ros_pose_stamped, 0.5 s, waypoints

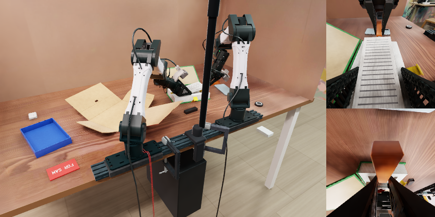R 311 -333 64, 7 41 -91, -99 17 0, 19. L 332 -197 49, -18 -87 -45, -98 20 0, 88. Camera -592 453 565, 76 -42 -49, -48 -88 0
right_pose: {position: {x: 0.3112, y: -0.3326, z: 0.0642}, orientation: {x: -0.630, y: 0.746, z: 0.138, w: 0.165}}
right_gripper: {position: 0.0187}
left_pose: {position: {x: 0.3323, y: -0.1967, z: 0.0495}, orientation: {x: 0.541, y: -0.659, z: 0.331, w: 0.405}}
left_gripper: {position: 0.0882}

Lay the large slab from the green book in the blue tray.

right_pose: {position: {x: 0.3122, y: -0.3340, z: 0.0657}, orientation: {x: -0.630, y: 0.746, z: 0.134, w: 0.166}}
right_gripper: {position: 0.0000}
left_pose: {position: {x: 0.3355, y: -0.2069, z: 0.0456}, orientation: {x: 0.547, y: -0.658, z: 0.330, w: 0.399}}
